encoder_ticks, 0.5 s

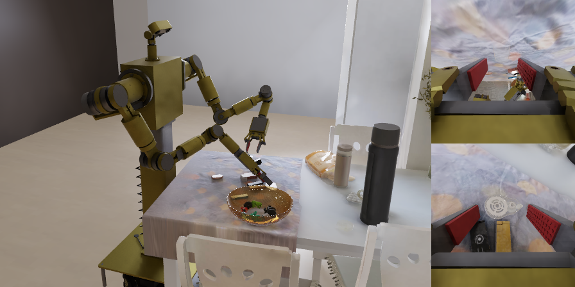R joints -72 110 -158 74 -27 -72 -144, 567 17 25, 66 20 -72, 51 -83 24, 77. L joints -119 -97 62 -92 -37 131 -89, 412 310 64, -3 -77 -64, 100 -5 1, 52. Camera 939 -1744 871, -32 88 -34, 94 34 0
1224,3296,253,2893,1745,1223,407,77,694,944,2753,999,1627,3535,1036,52

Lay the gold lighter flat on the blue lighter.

1184,3237,282,3015,1805,1224,386,77,694,944,2753,999,1627,3535,1036,52
